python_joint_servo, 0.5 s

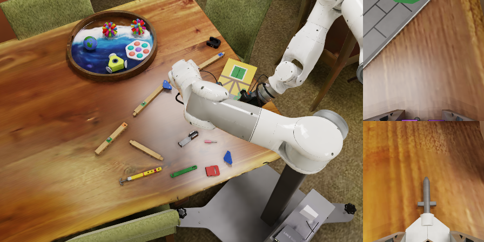R joints 8 -58 -60 -121 87 -9 -24, 330 28 12, 34 59 -73, 87 -50 0, 27. L joints -3 -68 43 -66 -48 -13 -55, 417 39 14, -25 -42 -87, -86 50 0, 24. Camera -33 693 1204, 36 -36 -86, -71 -70 0
right.servo_j([0.145, -1.012, -1.054, -2.109, 1.526, -0.156, -0.417])
right.gripper.move(0.027)
left.servo_j([-0.053, -1.190, 0.743, -1.156, -0.840, -0.226, -0.957])
left.gripper.move(0.024)

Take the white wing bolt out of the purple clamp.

right.servo_j([0.144, -1.010, -1.056, -2.107, 1.526, -0.156, -0.417])
right.gripper.move(0.040)
left.servo_j([-0.050, -1.195, 0.743, -1.153, -0.840, -0.226, -0.953])
left.gripper.move(0.036)
